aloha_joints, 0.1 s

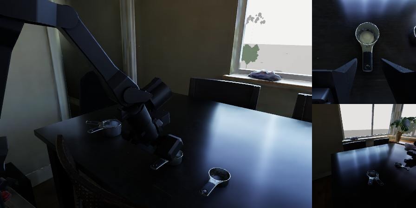R joints -13 109 54 -7 -6 -11, 400 -76 67, 48 -1 -88, -1 -100 0, 47. Camera -13 -424 405, 72 62 -32, 65 -76 0
[-0.231, 1.895, 0.939, -0.124, -0.105, -0.191, 0.54]

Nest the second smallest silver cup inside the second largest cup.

[-0.229, 1.910, 0.935, -0.106, -0.103, -0.187, 0.54]
